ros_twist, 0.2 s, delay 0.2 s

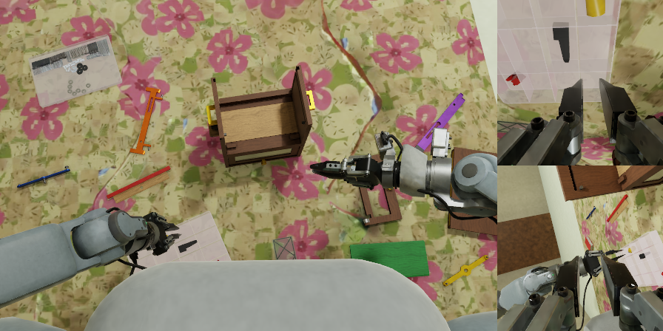R 324 -134 304, 17 92 -35, -16 -33 -93, 21. L 231 172 85, 13 -33 -93, 93 37 0, 14. Camera 97 6 1200, 26 0 -97, -2 -100 0

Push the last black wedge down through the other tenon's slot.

right_twist: {linear: {x: -0.034, y: 0.041, z: -0.006}, angular: {x: -0.05, y: 0.08, z: 0.15}}
right_gripper: {position: 0.020}
left_twist: {linear: {x: -0.017, y: -0.004, z: -0.018}, angular: {x: 0.05, y: 0.01, z: 0.03}}
left_gripper: {position: 0.014}
